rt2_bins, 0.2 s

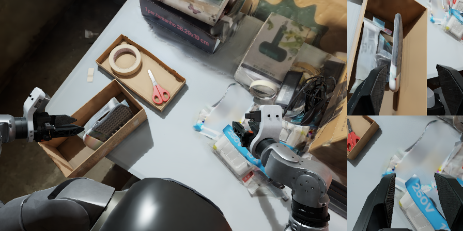R 310 -52 139, 47 51 -72, 52 -82 -25, 40. L 100 310 149, 57 -55 -61, -16 -81 57, 54. Camera 95 25 734, 24 14 -96, 50 -87 0

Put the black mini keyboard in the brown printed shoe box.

1 128 128 128 128 128 128 127 128 128 128 128 128 128 86
